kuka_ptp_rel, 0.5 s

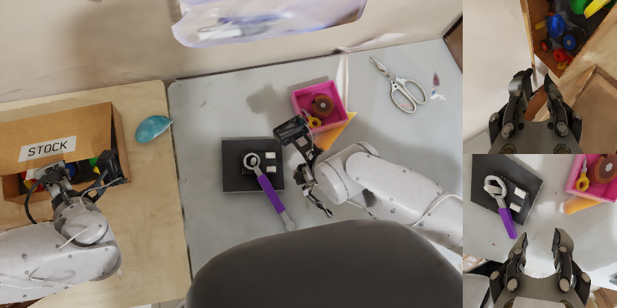R joints -56 -45 35 -110 -45 31 73, 360 -166 97, 26 10 -96, 38 -93 1, 49. L joints -11 -38 53 -118 74 28 -76, 413 370 192, 69 45 -57, -62 -4 -78, 19. Camera 183 36 1088, 23 -4 -97, -16 -99 0

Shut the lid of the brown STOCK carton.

R: PTP_REL {A1 2.78, A2 2.94, A3 -1.49, A4 0.35, A5 4.12, A6 -0.69, A7 -1.04}
R: GRIP(50.1)
L: PTP_REL {A1 7.63, A2 -4.05, A3 0.69, A4 4.36, A5 2.94, A6 6.27, A7 -0.65}
L: GRIP(18.8)
